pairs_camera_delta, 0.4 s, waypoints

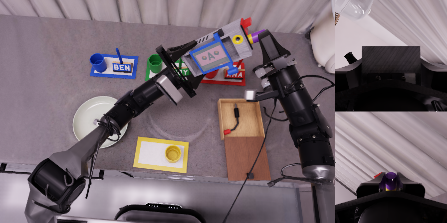R 215 -162 474, -40 -92 8, 43 -11 90, 21. L 82 -139 546, 81 -54 -21, -57 -66 -49, 70. Camera 762, 1 -35 -94

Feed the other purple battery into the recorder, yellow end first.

R: position x=-4 y=+1 z=-1 rotation rx=+0.9 ry=+5.0 rz=-0.6 grip=-21 | L: position x=+0 y=+1 z=-2 rotation rx=+0.4 ry=+0.5 rz=+0.3 grip=-41
